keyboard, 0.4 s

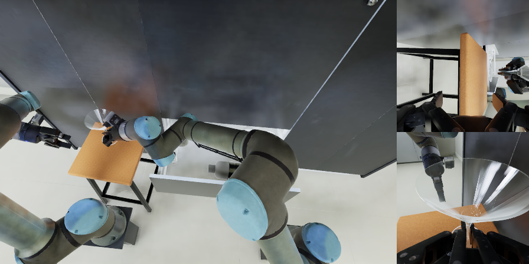R -366 741 467, -73 61 31, 40 0 92, 8. L -540 798 452, 91 42 -4, 42 -91 -7, 88. Camera 1160, 2 84 54, 100 -3 0

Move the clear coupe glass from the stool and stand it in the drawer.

R> x8
